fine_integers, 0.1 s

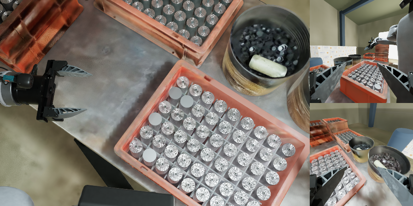R 247 -405 287, 76 30 -58, 36 -93 -1, 78. L 294 146 278, 4 -99 11, -100 -4 3, 78. Camera 69 -32 999, 29 3 -96, 11 -99 0
24700,-40535,28692,-26052,-4807,-13357,7840,29429,14567,27779,11645,-10869,12741,7840

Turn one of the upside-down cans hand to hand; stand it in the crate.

24700,-40535,28692,-26052,-4807,-13357,7840,28482,12128,26677,10173,-10007,13179,7840
